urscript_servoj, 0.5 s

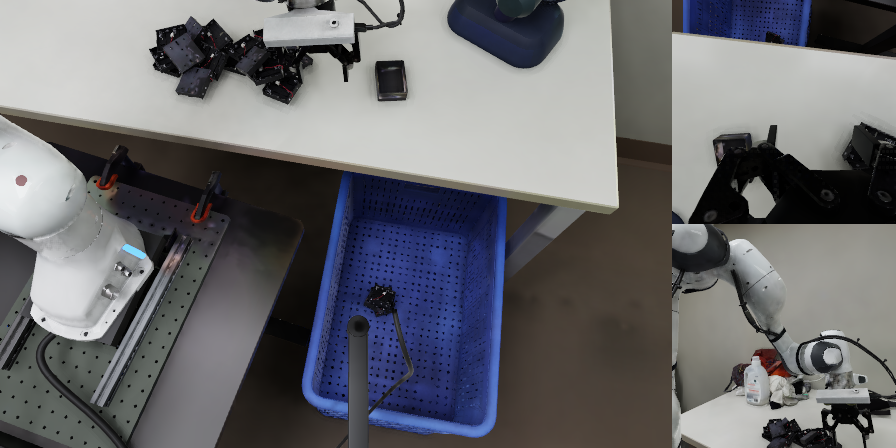R joints -13 5 -18 -138 -16 141 -33, 401 -283 113, -12 -16 -98, -24 96 -13, 79. Camera -152 -481 831, 37 12 -92, 30 -95 0
servoj([-0.2253, 0.0891, -0.3224, -2.4010, -0.2788, 2.4609, -0.5795])
rq_move(29)

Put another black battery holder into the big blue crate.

servoj([-0.0272, -0.0782, -0.0962, -2.5921, -0.6072, 2.5169, -0.7161])
rq_move(30)
